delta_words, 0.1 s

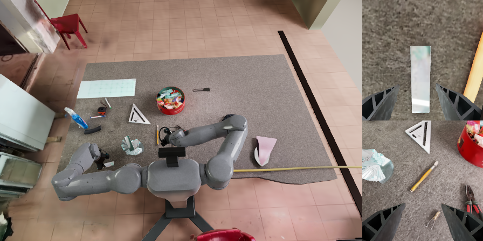R -122 1159 514, -38 82 43, 74 0 67, 49. L -582 1322 387, 0 100 1, 24 1 -97, 49. Camera 1360, -2 87 49, 100 2 0

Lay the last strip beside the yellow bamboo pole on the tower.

R right 0 open 1 L left 1 down 2 near 1 cw 1 open 1
